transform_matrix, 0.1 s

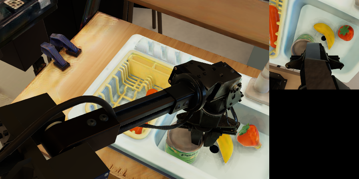R 335 -127 86, -1 0 -100, 36 -93 -1, 9. Camera 33 -166 597, 52 30 -80, 50 -87 0
matrix: 0.932 0.363 -0.010 0.335 0.363 -0.932 0.003 -0.127 -0.008 -0.006 -1.000 0.086; gripper: 0.009

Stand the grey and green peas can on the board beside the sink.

matrix: 0.922 0.388 -0.004 0.337 0.388 -0.922 -0.004 -0.126 -0.005 0.002 -1.000 0.132; gripper: 0.000
